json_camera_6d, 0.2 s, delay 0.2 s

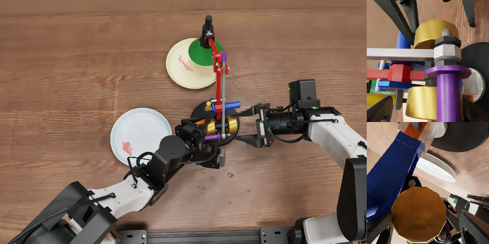R 142 12 836, -89 8 46, 17 97 15, 59. L 63 13 830, 62 -56 55, 9 75 66, 59. Camera 917, -1 -32 -95
{"right": {"position": [0.142, 0.012, 0.836], "rotation": [0.433, -0.212, 0.876, 0.166, 0.974, 0.153], "gripper": 0.059}, "left": {"position": [0.063, 0.013, 0.830], "rotation": [0.776, 0.361, -0.517, 0.092, 0.746, 0.660], "gripper": 0.059}}

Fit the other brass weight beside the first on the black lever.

{"right": {"position": [0.163, 0.012, 0.803], "rotation": [0.411, -0.266, 0.872, 0.174, 0.962, 0.211], "gripper": 0.059}, "left": {"position": [0.021, 0.023, 0.833], "rotation": [0.779, 0.363, -0.511, 0.079, 0.752, 0.654], "gripper": 0.059}}
